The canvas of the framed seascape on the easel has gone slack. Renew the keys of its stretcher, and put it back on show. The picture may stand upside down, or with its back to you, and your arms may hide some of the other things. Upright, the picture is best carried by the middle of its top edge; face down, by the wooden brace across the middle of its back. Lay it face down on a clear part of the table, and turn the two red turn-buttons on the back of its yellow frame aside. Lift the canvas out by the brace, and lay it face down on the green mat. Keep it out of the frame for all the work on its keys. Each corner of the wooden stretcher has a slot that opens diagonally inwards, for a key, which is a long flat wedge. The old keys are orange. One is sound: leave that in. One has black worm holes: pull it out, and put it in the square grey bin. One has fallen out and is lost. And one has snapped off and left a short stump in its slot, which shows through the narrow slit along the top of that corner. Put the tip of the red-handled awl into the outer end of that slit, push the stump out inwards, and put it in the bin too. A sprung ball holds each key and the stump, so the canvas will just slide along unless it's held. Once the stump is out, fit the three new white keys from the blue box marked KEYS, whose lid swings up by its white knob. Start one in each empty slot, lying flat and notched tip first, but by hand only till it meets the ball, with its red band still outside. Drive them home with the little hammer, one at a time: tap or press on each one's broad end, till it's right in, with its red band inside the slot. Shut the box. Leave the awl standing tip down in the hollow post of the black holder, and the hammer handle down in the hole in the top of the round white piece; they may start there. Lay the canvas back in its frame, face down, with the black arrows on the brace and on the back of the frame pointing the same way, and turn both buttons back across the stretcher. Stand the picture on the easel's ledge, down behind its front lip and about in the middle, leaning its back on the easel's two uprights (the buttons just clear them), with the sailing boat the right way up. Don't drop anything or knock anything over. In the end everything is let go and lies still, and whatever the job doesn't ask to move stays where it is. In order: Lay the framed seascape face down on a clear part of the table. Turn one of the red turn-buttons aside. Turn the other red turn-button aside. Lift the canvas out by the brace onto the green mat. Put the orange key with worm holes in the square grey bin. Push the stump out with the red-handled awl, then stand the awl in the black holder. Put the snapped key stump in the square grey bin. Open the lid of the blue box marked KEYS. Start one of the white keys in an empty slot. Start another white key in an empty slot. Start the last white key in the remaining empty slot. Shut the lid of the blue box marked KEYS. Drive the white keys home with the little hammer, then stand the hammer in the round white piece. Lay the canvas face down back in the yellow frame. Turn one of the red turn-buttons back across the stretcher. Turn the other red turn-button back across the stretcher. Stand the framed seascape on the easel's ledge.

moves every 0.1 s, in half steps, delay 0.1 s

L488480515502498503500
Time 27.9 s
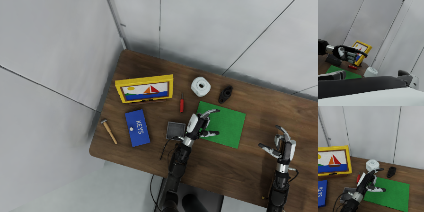C582 R624770256413476544550455574096e627789148 L566774272597477494495454589095e508788181

L480458527506498506500
L463426545513496509500
L456408557516496511500
L449398566517494515494
L450398567514492517494
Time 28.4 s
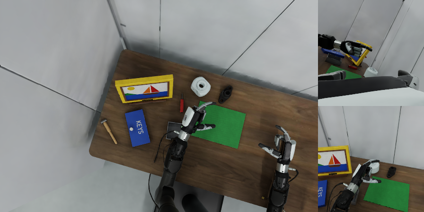C582 R624770256413476544550455574096e627789148 L559763281599485497495450587094e503786189

L452396569511488521494
L453396568511488524500
L456394569508486528495
L459396569505484530500
L463400569502482532495
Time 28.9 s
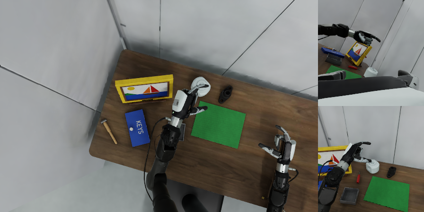C582 R624770256413476544550455574096e627789148 L546744298600505508496447585085e496776207

L462406567498482534500
L477408557490484518494
L494412549491486515500
L493422545489486519495
L488430544488486522500e551412572
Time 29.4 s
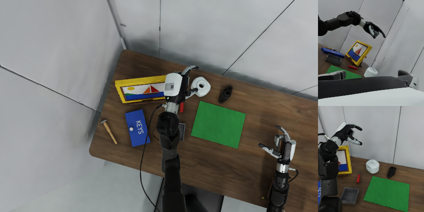C582 R624770256413476544550455574096e627789148 L535729313590537524496453588076e511763227

L492440539487486525500e539416561
L497448533487486527500
L496458531489486531493
L487464532494486535493
L482476528490484533494e526444526
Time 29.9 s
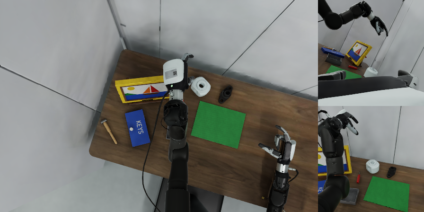C582 R624770256413476544550455574096e627789148 L529721322573561531491463592068e518746239

L482484524486484530500e536444522
L496488517479490523500
L511494510470496519500
L499496510469496522495
L515492509471502514495
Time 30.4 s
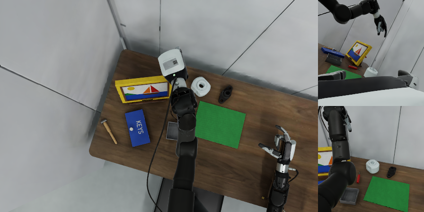C582 R624770256413476544550455574096e627789148 L520721327548583527484478596062e525732245

L499500506472500523495e528430511
L479506504474498526500
L468516502475498528495
L454526499476494532500
L447534491478496528500e493488504
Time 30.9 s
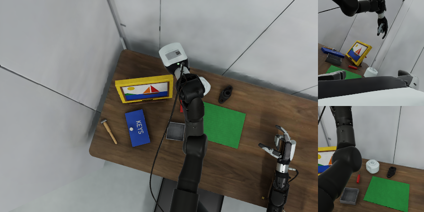C582 R624770256413476544550455574096e627789148 L515725328528596507483497598053e531720247

L446540487480500525500e496502500
L455542489483504518500
L452542488486506516500
L437544483487504518500
L430544480487504518500e479534497
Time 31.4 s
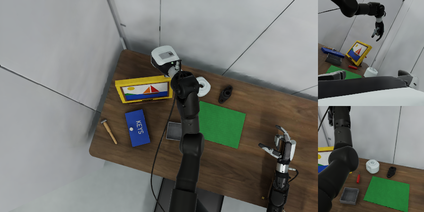C582 R624770256413476544550455574096e627789148 L503734324509599492483509598052e528721247

L454530487493502512500e491520496
L465528489498504504500
L465528487499506506500
L461528484499506506500
L464526488
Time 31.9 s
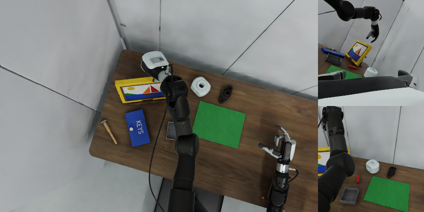C582 R624770256413476544550455574096e627789148 L492740321500599487486513598052e524727247

L470520491499502503500
L482512495
L486510497501504502500
L489508498
L485510495
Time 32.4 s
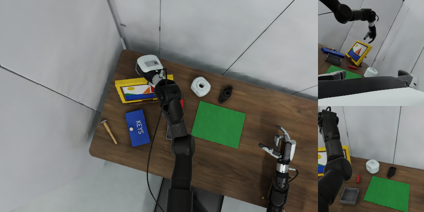C582 R624770256413476544550455574096e627789148 L486744319498599486488513598052e521732246

L485510495499502503500
L485508495
L488508496501504502500
L492504498
L496502500
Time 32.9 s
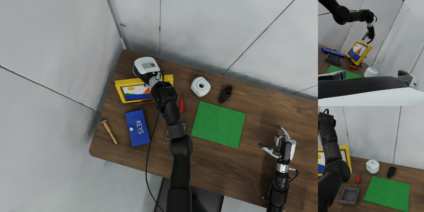C582 R624770256413476544550455574096e627789148 L483746318497599486489514598052e519734245

hold
hold
hold
L504512500
L505526497502500499500
L505524497
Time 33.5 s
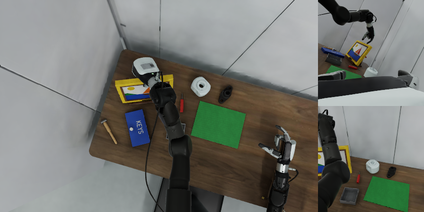C582 R624770256413476544550455574096e627789148 L482747317496599487489513599052e519735245

L507526496
L505522497502500499500
L503518498
L505518497
L506516498
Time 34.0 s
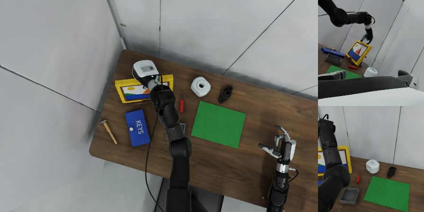C582 R624770256413476544550455574096e627789148 L482751316496599487489513599052e519739243

L504516500
L499512498501500497477e485514495
L493508500501500497477e481510496
L488506496498498501492
L488500496499498503476
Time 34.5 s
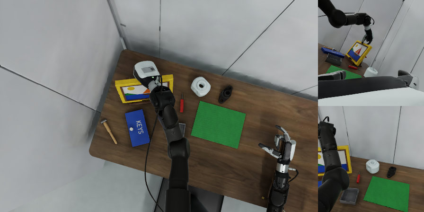C582 R624770256413476544550455574096e627789148 L483754317498599488490512599026e517741242

L496500498500500500475
L499502498500500500480
L499502498498498501480
L499502498498498501480
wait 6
L504484495503498501490
L507468493
L515456490506496501490
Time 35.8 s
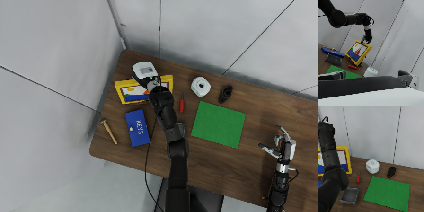C582 R624770256413476544550455574096e627789148 L481754316498599487488512598025e518741242

L520446490507494503490
L540444484508486505490
L561448477509480506490
L562464489508490502490
L572478487513502499490
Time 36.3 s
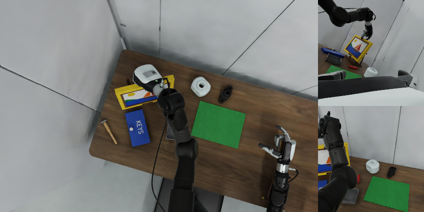C582 R624770256413476544550455574096e628789148 L485745310493599488473509596025e527740242

Re514498496 L566484470517502501490
Re515498498 L562484463517502504490
L571494462518514505490
L575498461520524506490
L562500467519522504490
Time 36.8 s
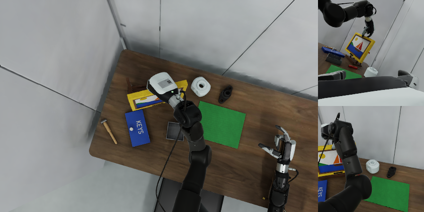C582 R624770255413477544549455574096e629789148 L499742302491600500476497597025e540745235

L558504465520522506490
L562504460525526505490e509570440
L553502464522522505490e495564448
L551506458520520506490
L556504454522522505490
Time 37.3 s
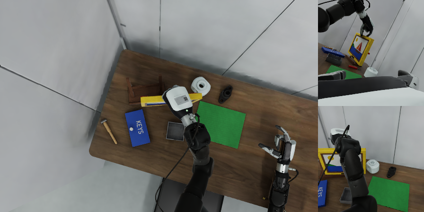C582 R624770255413477544550455574096e629789148 L512742294489598518494481598025e544759222

Re512498497 L553500464521522503490
Re515498498 L559502462521524503490e474558445
L562502456524528504490e460566438
L543504463520522506490
L536506460518524505490
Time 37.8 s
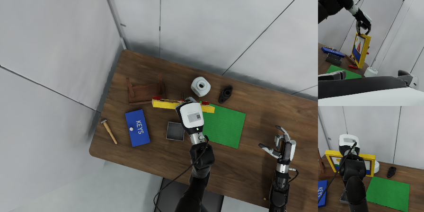C582 R624770255413477544550455574096e631788147 L525743284491593536512465593025e542771209

L547502455518534503490e447548451
L553502452518540503490e428546458
L539506454515540505490
R479500490494488499493 L524508459508538502490
R458502479491474496493 L518502465504538500490
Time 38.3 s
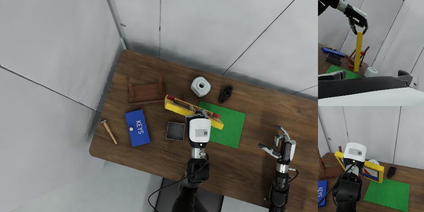C582 R624770255413477543549456575096e632788147 L537745275504588547538455581025e529780200

R438494478487464494488 L512498471503538501490e387508516
R432494482484460494491 L504496476501536502490e366500524
R426490488485460495487 L498500482499534503490
R422488493490462495491 L498500485498534501490
R444492498493476497500 L495496492500522500490e404482514
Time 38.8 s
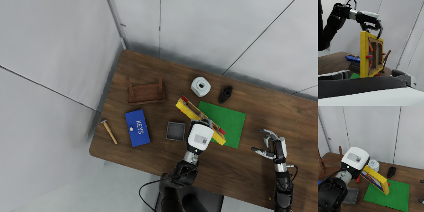C582 R609770251403482518524466591076e638786149 L543747268522589540563456564025e507781202

R444494505493478497490 L491494496500518500490e401474516
R435496510489474498490 L498494494498526501490
R434494512492474498500 L502494492498526501490
R433492517492474498489 L497492495498522501490
R427494523489474498489 L498490494499524498490e423462509
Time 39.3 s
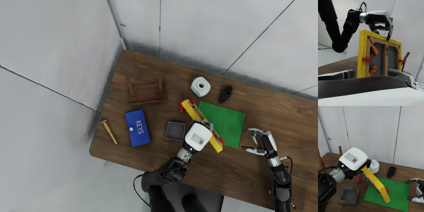C582 R595769253401485500504473596060e640784158 L543748265530591530575458552025e488776204

R428492525488474496500 L503490493499524498490e422460507
R428488529490474495490 L497496495500522500490
R430490535488474493489 L500498496499522498490
R429490538490474492495 L501496494499520498490
R438488540492478491500 L497492499502510499490
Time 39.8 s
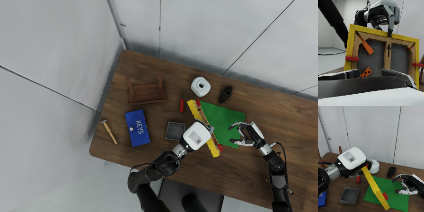C582 R579770259403488481483485597041e638779173 L544748263537591519583458538025e475770205

R448490538492482491500 L498490501e481486503
R458490534492484491500 L502488499e482488502
R466492529493486493500e493460556 L503490498
R472492523496488493500 L503490498
R479496518497492492500 L505488497
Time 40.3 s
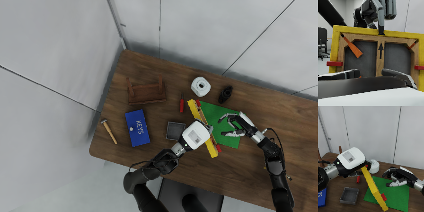C582 R569769266405492469469493595040e635771189 L544749263536591518584459536025e471767205

R481494515497492495500 L503488498
R483494514497492495500 L503488498
R484496512497494495500 L505488497
R486494511498494497500 L505488497
R485494510498494497500 L505488497e490492504
